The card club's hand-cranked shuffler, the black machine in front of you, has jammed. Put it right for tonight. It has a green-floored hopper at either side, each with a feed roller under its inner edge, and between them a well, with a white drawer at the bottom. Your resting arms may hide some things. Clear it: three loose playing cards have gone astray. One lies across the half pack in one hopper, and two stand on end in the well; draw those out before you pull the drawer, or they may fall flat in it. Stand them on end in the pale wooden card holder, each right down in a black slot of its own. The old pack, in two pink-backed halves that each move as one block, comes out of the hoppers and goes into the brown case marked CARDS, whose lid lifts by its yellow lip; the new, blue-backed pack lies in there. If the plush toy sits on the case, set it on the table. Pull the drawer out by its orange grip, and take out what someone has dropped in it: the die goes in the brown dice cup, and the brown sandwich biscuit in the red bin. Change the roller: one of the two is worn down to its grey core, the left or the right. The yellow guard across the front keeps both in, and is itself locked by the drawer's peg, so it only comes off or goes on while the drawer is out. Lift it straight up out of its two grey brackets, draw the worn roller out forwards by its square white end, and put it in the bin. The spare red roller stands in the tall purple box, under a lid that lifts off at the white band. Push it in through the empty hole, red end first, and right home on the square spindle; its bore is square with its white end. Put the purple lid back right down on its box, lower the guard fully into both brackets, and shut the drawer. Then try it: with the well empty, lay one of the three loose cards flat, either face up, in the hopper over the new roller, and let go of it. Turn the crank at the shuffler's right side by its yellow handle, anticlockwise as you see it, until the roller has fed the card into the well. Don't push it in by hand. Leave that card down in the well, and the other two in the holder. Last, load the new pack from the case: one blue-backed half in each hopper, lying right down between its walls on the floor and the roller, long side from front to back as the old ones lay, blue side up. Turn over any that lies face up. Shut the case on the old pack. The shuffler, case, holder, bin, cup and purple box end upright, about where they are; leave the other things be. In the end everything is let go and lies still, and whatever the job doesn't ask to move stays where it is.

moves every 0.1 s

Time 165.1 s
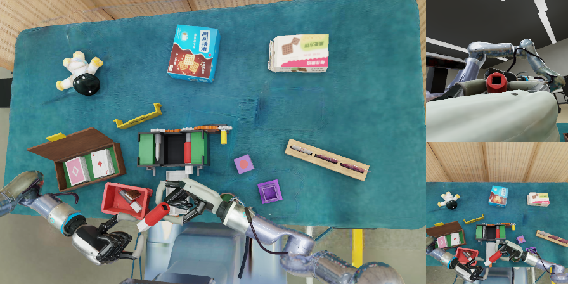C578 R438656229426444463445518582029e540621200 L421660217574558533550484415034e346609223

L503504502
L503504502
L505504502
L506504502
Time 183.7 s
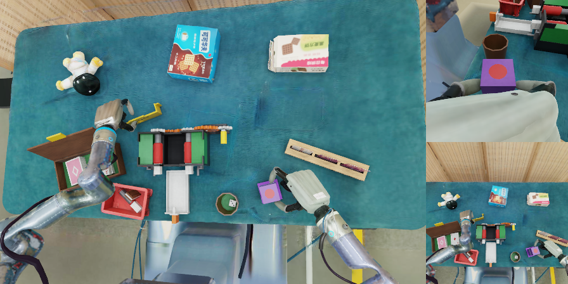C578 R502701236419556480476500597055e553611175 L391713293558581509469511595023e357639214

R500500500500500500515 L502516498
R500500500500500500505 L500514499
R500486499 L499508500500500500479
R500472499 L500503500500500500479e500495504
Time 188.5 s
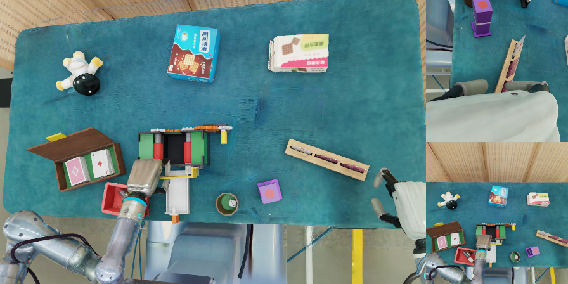C578 R556675239446582519505481598024e552587176 L425702246559580490501511599003e367636219

R503525518498506498500
R501531520497507499500
R501518513499505500500
R501519512499504501494
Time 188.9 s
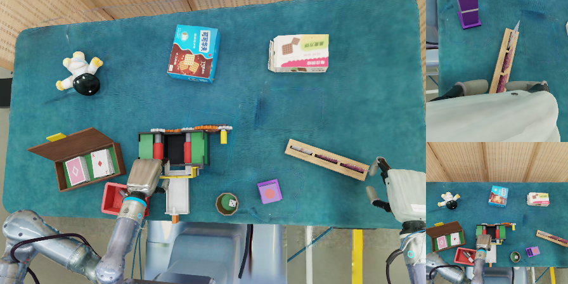C578 R557685246449584520512484598022e552593179 L425702246558581490501511599003e368636219

R503524515498505499494
R501525515498505499500 Le504492506
R501519513499505500500 Le505492506
R501510507
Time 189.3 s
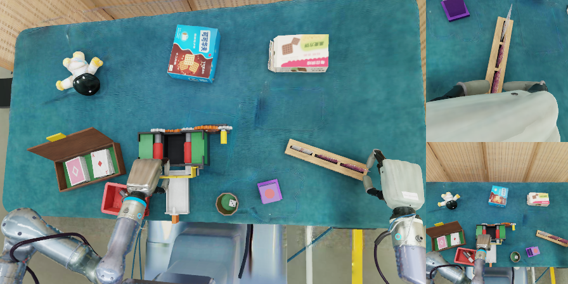C578 R558693251451585521518486597017e552599182 L425702246558581491501511599003e369634221

R500509504
R502511503
R500512502
R500509502499501500500
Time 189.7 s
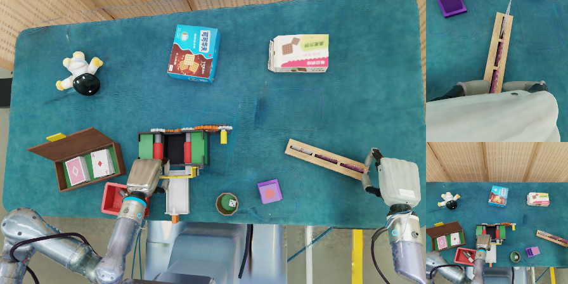C578 R558698251452585521519486597017e552603182 L425702246558581491501511599004e369634221

R500508502
R500507503 Le504494504
R500507502 Le504493504
R500506502
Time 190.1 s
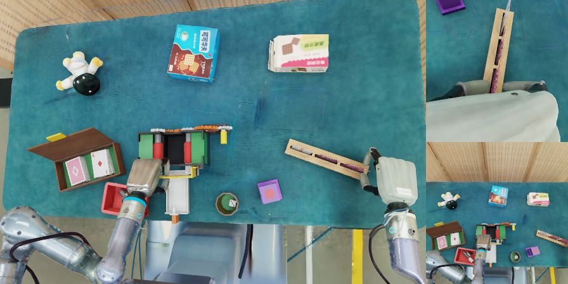C578 R558700252452585521519487597017e552605183 L425702246558581491501511599004e370632222

R500505502
R500503501
hold
hold
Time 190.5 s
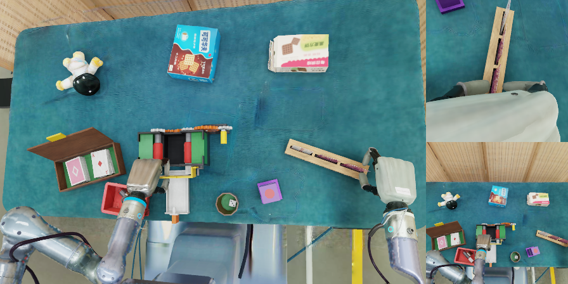C578 R558701252452585521519487597017e552606183 L425702246558581491501511599004e370632222

hold
hold
hold
L500503500
L501506500499500500500
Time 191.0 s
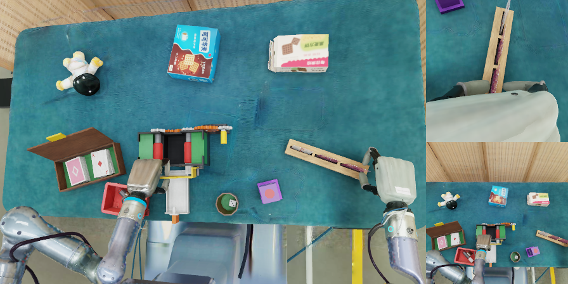C578 R558701252452585521519487597017e552606183 L425702246558581490501511599004e370632222

L501507501
L500507501499500500500
L500507500
L499507501
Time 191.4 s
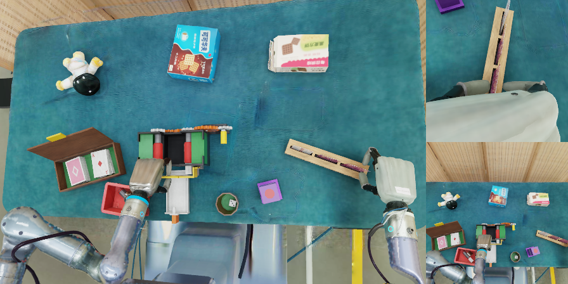C578 R558701252452585521519487597017e552606183 L425705246558580489501513599004e370632222

L500507500
L500507500e502498501
L500507500e503497502
L500507499
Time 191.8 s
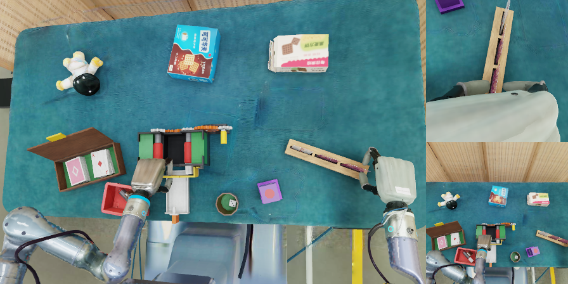C578 R558701252452585521519487597017e552606183 L425708247559580489501512599004e370633222

L500506499
L500506500
L500504500
L500502499
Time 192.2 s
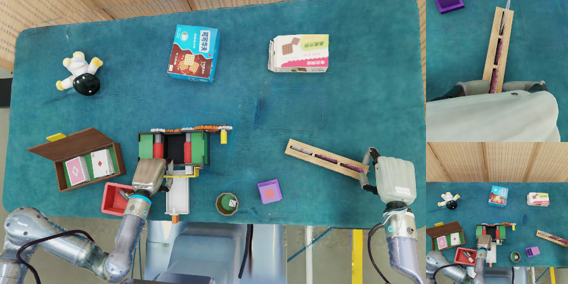C578 R558701252452585521519487597017e552606183 L425709247559580489501512599004e371633221

L500500500
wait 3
L500501500500500500527
L500501500500500500527
L500500500500500500515
hold
